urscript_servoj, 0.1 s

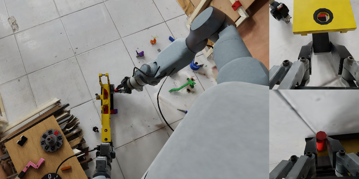R joints -19 43 -79 73 -111 -6 -4, 433 -204 23, 48 41 -78, -63 78 2, 17. L joints 78 -66 -1 -84 5 11 22, 299 39 17, 42 -56 -72, -80 -59 -1, 27. Camera 124 44 1181, 19 -26 -95, -80 -60 0
servoj([-0.3314, 0.7529, -1.3715, 1.2760, -1.9349, -0.1099, -0.0785]) # right
rq_move(213) # right
servoj([1.3667, -1.1597, -0.0154, -1.4587, 0.0948, 0.1834, 0.3786]) # left
rq_move(187) # left

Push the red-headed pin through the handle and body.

servoj([-0.3308, 0.7556, -1.3666, 1.2746, -1.9355, -0.1189, -0.0774]) # right
rq_move(255) # right
servoj([1.3739, -1.1626, -0.0186, -1.4621, 0.0946, 0.1850, 0.3713]) # left
rq_move(155) # left
